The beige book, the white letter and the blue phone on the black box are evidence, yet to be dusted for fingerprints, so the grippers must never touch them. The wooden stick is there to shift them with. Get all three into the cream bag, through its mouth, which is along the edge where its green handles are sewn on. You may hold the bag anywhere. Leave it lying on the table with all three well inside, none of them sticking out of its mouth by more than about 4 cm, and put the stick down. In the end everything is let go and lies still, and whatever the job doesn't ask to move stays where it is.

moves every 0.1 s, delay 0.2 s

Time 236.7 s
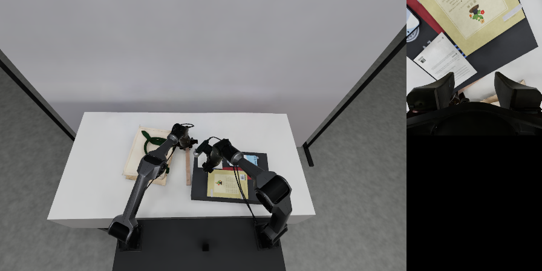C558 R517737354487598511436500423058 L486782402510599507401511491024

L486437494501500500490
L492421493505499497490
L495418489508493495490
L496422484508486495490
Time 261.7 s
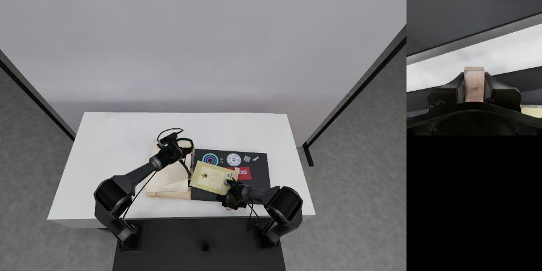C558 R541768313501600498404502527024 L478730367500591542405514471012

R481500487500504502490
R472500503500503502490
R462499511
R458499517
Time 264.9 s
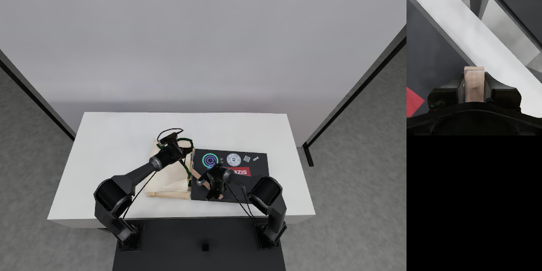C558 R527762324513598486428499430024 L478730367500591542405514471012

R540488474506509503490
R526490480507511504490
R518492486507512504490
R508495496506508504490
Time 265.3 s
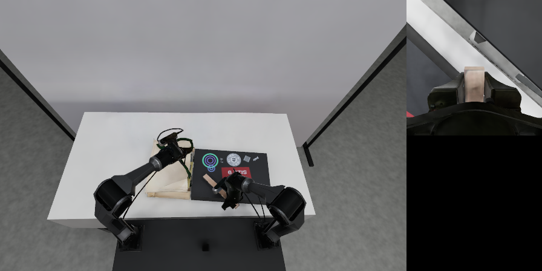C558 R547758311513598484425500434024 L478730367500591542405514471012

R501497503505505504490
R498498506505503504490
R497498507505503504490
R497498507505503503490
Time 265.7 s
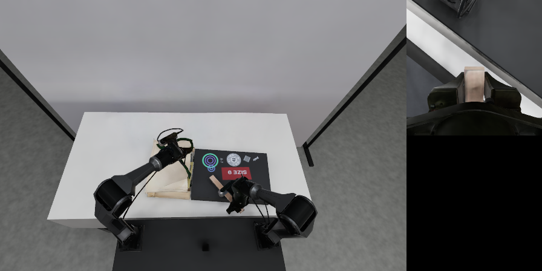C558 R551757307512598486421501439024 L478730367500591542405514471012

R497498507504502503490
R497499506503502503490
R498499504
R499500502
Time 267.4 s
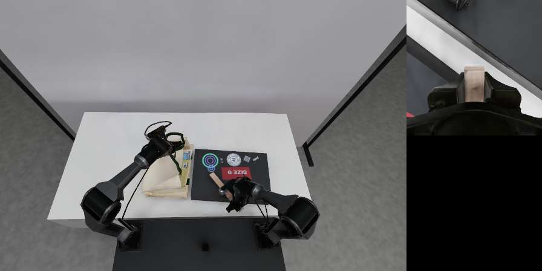C558 R550757309508599489419500441024 L466715366499591541407514467012

L493467506506499495490
L499475505506500495490
L502480506507500496490
L503481507507499496490
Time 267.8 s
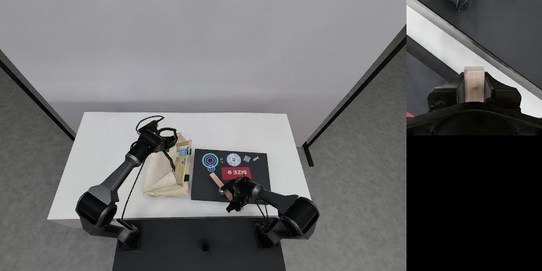C558 R550757309508599489419500441024 L461707366499591542407515466012

L495487512506498496490
L488493518506498495490
R490500501500502500490 L476505527505497495490
R480500502500505500490 L468516533504496495490
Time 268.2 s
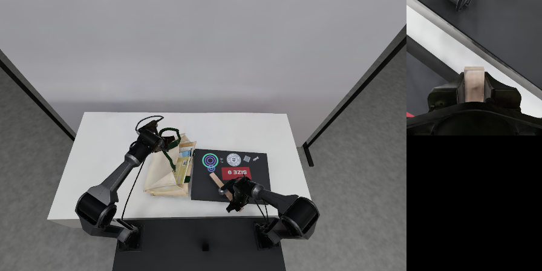C558 R550757309508599489419500441024 L460707367500591542408516465012

R462499504501509500490 L462524537503496496490
R449499506501512500490 L459530539502496497490
R438499507500516500490 L458534539501496497490
R432500507500518500490 L457536537500496497490
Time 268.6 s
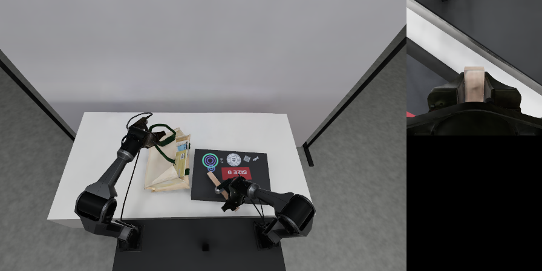C558 R545756310508599489417501444024 L450711374502590543410521461012

R429500506500519500490 L459539535500496497490
R430500504499519499490 L460540534501495497490
R431499504499519499490 L465544531501494497490
R431499503499518499490 L468546527501494497490
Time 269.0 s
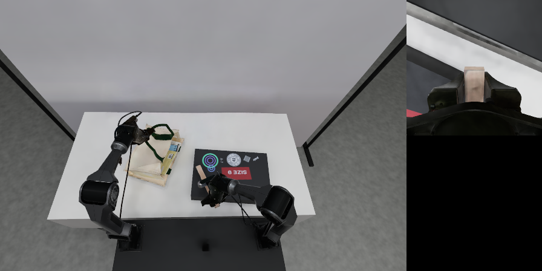C558 R520756313504600491408500462024 L434725386502591541413522456012

R432499504499518499490 L473551523501494497490
R432500503498518498490 L476555520500494496490
R436510503498518498490 L478557518500494496490
R441521502498517498490 L478557518500494496490
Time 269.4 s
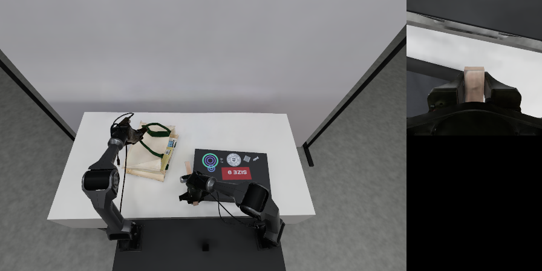C558 R495756316501600491402499481024 L423739394502591542417525450012

R462540499499511498490 L480549515500494497490
R481555497499506498490 L481541513501495498490
R493555497499503498490 L485525509501497499535
R495550499 L489513506501498500535
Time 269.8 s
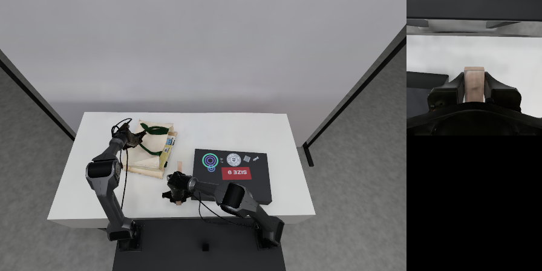C558 R478765317501599490400500497024 L418756398504591542421528446012

R497539498 L492506503501498500525
R498532497 L495503503501499500506
R499520496500499500522 L496496496
R499511496500499500522 L497488490
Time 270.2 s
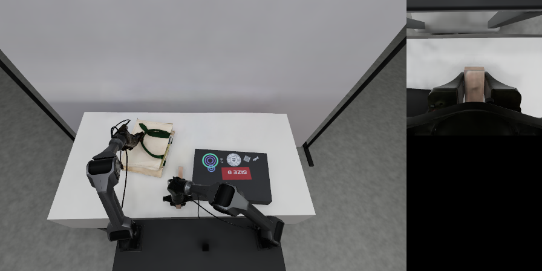C558 R477779317501599489400501500024 L416759400503590543422529444045

R500505497500499500517 L498471482
R500504496 L499459475
R501492496 L501453473
R501480496 L502451474497500500500
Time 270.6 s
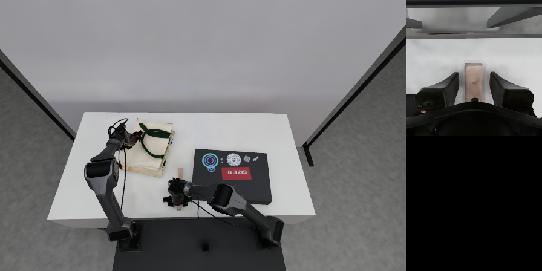C558 R477783317500599490400500500045 L415753398503589545423530444045

R502459497 L503461478496500500500
R502441498 L503469483496500500500
R514432505 L502482489
R525430514 L502493493
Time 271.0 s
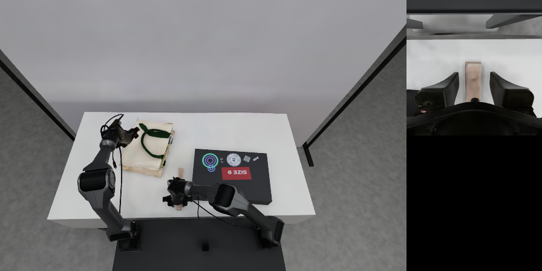C558 R477777316500599489400500499045 L415736392503590544423531444045

R542444525 L502499495
R554459530501500497500 L502501496
R551475526501499496500 L502501497
R543482520500499496500 L502501497
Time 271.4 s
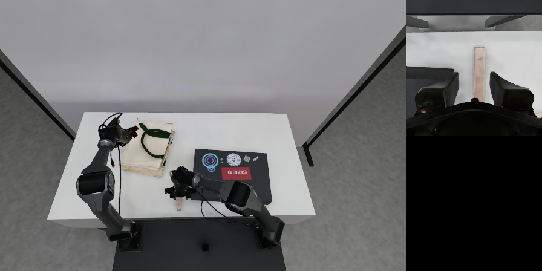C558 R483755321497599489400497500045 L415733391503590543423530444045

R526489511500499497500 L502500497
R514493504 L501500498
R507497500
R506498499
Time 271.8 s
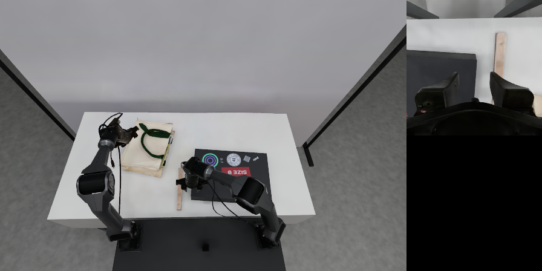C558 R494750328499599489400499500045 L416733390503591542423529444045

R506498499
R505497500
R504497500
R503498500
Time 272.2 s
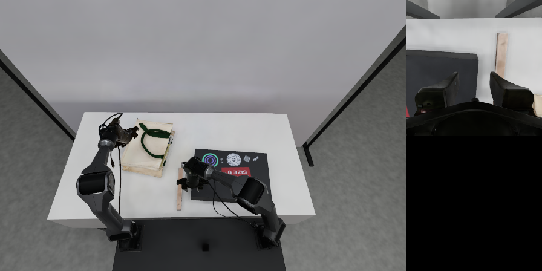C558 R495750328500599489400500500045 L416733390503591542423529444045

hold
hold
hold
hold
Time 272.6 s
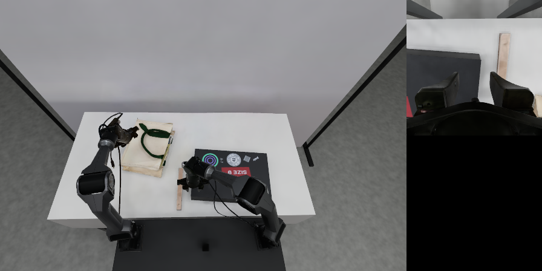C558 R496749328501599489400501499045 L416733390503591542423529444045

hold
hold
hold
hold
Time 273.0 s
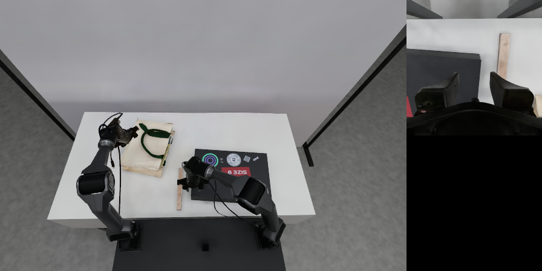C558 R496749328501599489400501499045 L416733390503591542423529444045

hold
hold
hold
hold
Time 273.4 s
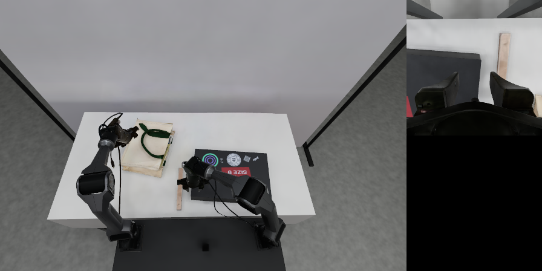C558 R496749328501599489400501499045 L416733390503591542423529444045

hold
hold
hold
hold
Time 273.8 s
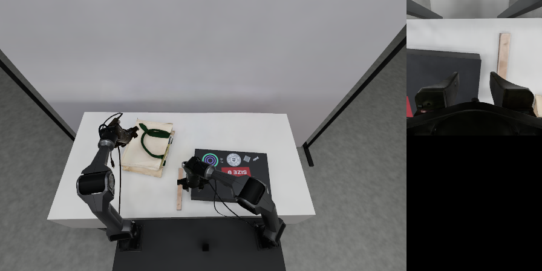C558 R496749328501599489400501499045 L416733390503591542423529444045

done
